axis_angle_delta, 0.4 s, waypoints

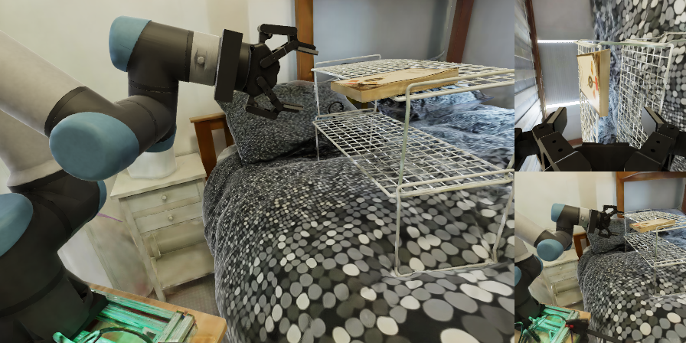R 336 -412 362, 51 -80 -31, -13 28 -95, 85. Camera -144 -516 424, 83 37 -42, 36 -93 -12

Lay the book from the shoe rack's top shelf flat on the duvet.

position: 0.1 -2.5 -1.4; rotation: -0.78 -0.63 -0.03 7.6
